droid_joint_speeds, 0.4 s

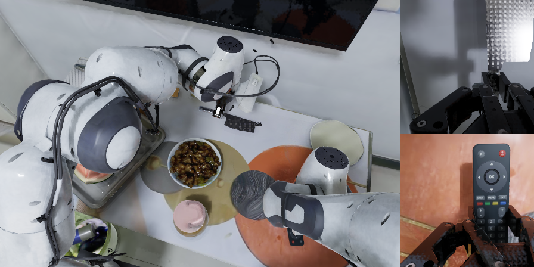R joints -1 -3 1 -162 -6 150 -15, 323 -256 49, -16 -5 -99, -31 95 1, 42. L joints -1 36 -20 -102 18 135 -117, 623 38 62, 0 1 -100, -100 10 0, 16. Camera 78 -29 951, 45 12 -89, 25 -97 0

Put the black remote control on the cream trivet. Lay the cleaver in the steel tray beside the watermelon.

[-0.06, 0.28, -0.06, 0.41, -0.01, -0.12, -0.12, 0.97, 0.21, -0.27, -0.01, -0.30, -0.10, 0.04, 0.28, 1.00]
